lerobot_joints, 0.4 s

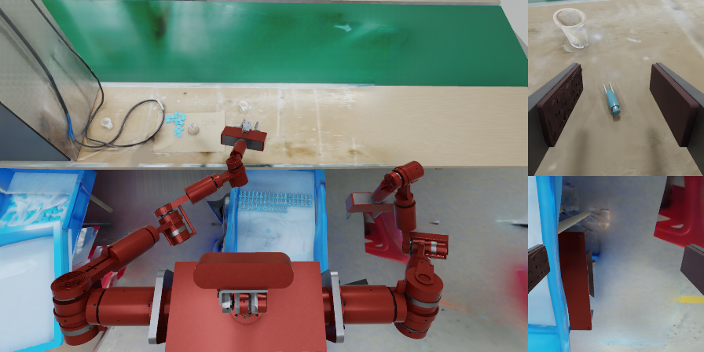R joints 140 -59 -103 -100 50 141 24, 315 -407 245, -3 -1 -100, 2 -100 1, 94. L joints -133 -115 148 -41 29 49 -69, 698 11 281, 85 -16 -50, -19 -98 0, 48. Camera -19 -23 1315, 42 -2 -91, -1 -100 2
{"right_j1.pos": 139.9, "right_j2.pos": -59.2, "right_j3.pos": -102.6, "right_j4.pos": -100.5, "right_j5.pos": 49.6, "right_j6.pos": 141.3, "right_j7.pos": 24.4, "right_grip.pos": 100, "left_j1.pos": -133.1, "left_j2.pos": -114.6, "left_j3.pos": 148.3, "left_j4.pos": -40.7, "left_j5.pos": 29.2, "left_j6.pos": 48.6, "left_j7.pos": -68.9, "left_grip.pos": 51}

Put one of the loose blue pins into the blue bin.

{"right_j1.pos": 139.9, "right_j2.pos": -59.2, "right_j3.pos": -102.6, "right_j4.pos": -100.5, "right_j5.pos": 49.6, "right_j6.pos": 141.3, "right_j7.pos": 24.4, "right_grip.pos": 100, "left_j1.pos": -133.8, "left_j2.pos": -114.1, "left_j3.pos": 150.1, "left_j4.pos": -38.2, "left_j5.pos": 28.8, "left_j6.pos": 46.3, "left_j7.pos": -71.5, "left_grip.pos": 51}
